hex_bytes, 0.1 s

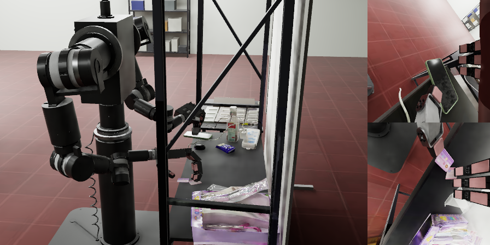R -20 898 1724, 34 66 67, 86 7 -51, 76, tips -28 90 162, -7 167 191, -14 192 168, -12 211 140. L 58 871 2266, 78 60 15, 20 -1 -98, 93, tips -28 -95 160, 10 -193 196, 2 -216 170, 2 -234 140. Camera 925, 0 34 94, 100 0 0

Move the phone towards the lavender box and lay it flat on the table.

7E47E280179A7806CF4EE80080080081881D81981D81F81981B81E8168008008008008008003E9800800800800800800800800800800800800
